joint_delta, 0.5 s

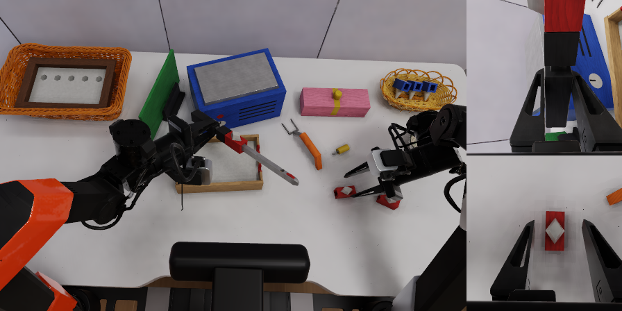R joints -8 116 -76 66 44 -116, 273 -251 52, -13 71 -69, 98 19 1, 41. L joints -35 99 -37 -50 -13 76, 348 52 143, 65 -71 -26, -41 -3 -91, 22. Camera 18 8 744, 41 0 -91, 4 -100 2

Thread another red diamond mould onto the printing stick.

R498511562423496506501 L500500500500500500478
